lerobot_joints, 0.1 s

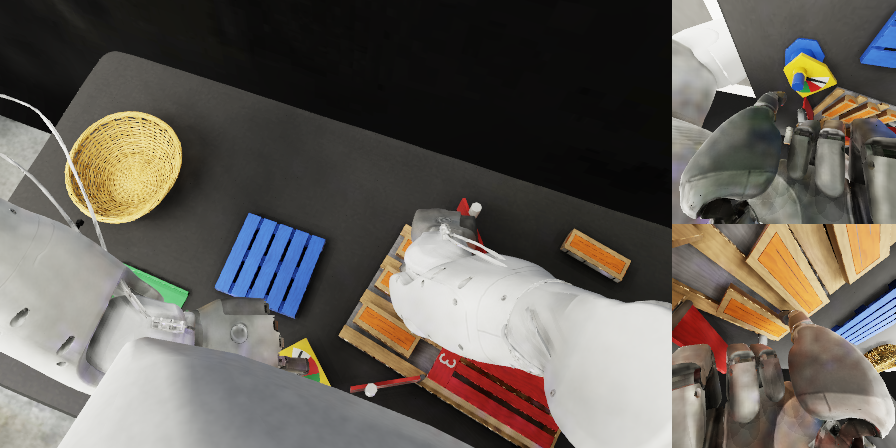R joints 104 2 -67 74 -35 -23 -31, 490 -41 28, -3 1 -100, -98 20 3, 35, tips -45 -75 195, -44 -121 195, -21 -78 98, -2 -81 93, 17 -87 81. L joints 119 -33 -75 124 -106 -35 -23, 237 87 113, -11 -20 -97, 76 -65 5, 31, tips -46 79 195, -43 118 194, -19 78 100, 0 81 94, 19 84 83. Camera 197 -11 842, 34 12 -93, 34 -94 0
{"right_j1.pos": 104.5, "right_j2.pos": 2.2, "right_j3.pos": -66.9, "right_j4.pos": 74.2, "right_j5.pos": -34.6, "right_j6.pos": -22.7, "right_j7.pos": -30.6, "right_grip.pos": 37, "right_thumb_x.pos": -45.3, "right_thumb_y.pos": -75.4, "right_thumb_z.pos": 195.3, "right_index_x.pos": -44.2, "right_index_y.pos": -121.1, "right_index_z.pos": 194.9, "right_middle_x.pos": -21.2, "right_middle_y.pos": -78.4, "right_middle_z.pos": 97.9, "right_ring_x.pos": -2.4, "right_ring_y.pos": -81.2, "right_ring_z.pos": 92.6, "right_little_x.pos": 17.0, "right_little_y.pos": -86.9, "right_little_z.pos": 81.4, "left_j1.pos": 119.4, "left_j2.pos": -33.1, "left_j3.pos": -75.4, "left_j4.pos": 124.3, "left_j5.pos": -106.2, "left_j6.pos": -34.5, "left_j7.pos": -22.9, "left_grip.pos": 33, "left_thumb_x.pos": -45.6, "left_thumb_y.pos": 79.3, "left_thumb_z.pos": 195.4, "left_index_x.pos": -43.5, "left_index_y.pos": 117.6, "left_index_z.pos": 193.8, "left_middle_x.pos": -18.8, "left_middle_y.pos": 78.3, "left_middle_z.pos": 100.3, "left_ring_x.pos": -0.3, "left_ring_y.pos": 81.5, "left_ring_z.pos": 93.9, "left_little_x.pos": 19.3, "left_little_y.pos": 84.1, "left_little_z.pos": 82.7}

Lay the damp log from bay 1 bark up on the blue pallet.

{"right_j1.pos": 107.1, "right_j2.pos": 1.8, "right_j3.pos": -66.4, "right_j4.pos": 76.8, "right_j5.pos": -34.3, "right_j6.pos": -22.4, "right_j7.pos": -31.1, "right_grip.pos": 19, "right_thumb_x.pos": -45.4, "right_thumb_y.pos": -75.3, "right_thumb_z.pos": 195.3, "right_index_x.pos": -44.1, "right_index_y.pos": -120.9, "right_index_z.pos": 194.8, "right_middle_x.pos": -21.1, "right_middle_y.pos": -78.4, "right_middle_z.pos": 97.9, "right_ring_x.pos": -2.4, "right_ring_y.pos": -81.2, "right_ring_z.pos": 92.5, "right_little_x.pos": 17.0, "right_little_y.pos": -86.9, "right_little_z.pos": 81.3, "left_j1.pos": 119.4, "left_j2.pos": -33.1, "left_j3.pos": -75.4, "left_j4.pos": 124.3, "left_j5.pos": -106.2, "left_j6.pos": -34.5, "left_j7.pos": -22.9, "left_grip.pos": 35, "left_thumb_x.pos": -45.6, "left_thumb_y.pos": 79.3, "left_thumb_z.pos": 195.4, "left_index_x.pos": -43.2, "left_index_y.pos": 116.8, "left_index_z.pos": 193.6, "left_middle_x.pos": -18.8, "left_middle_y.pos": 78.3, "left_middle_z.pos": 100.3, "left_ring_x.pos": -0.3, "left_ring_y.pos": 81.4, "left_ring_z.pos": 93.9, "left_little_x.pos": 19.3, "left_little_y.pos": 84.1, "left_little_z.pos": 82.7}
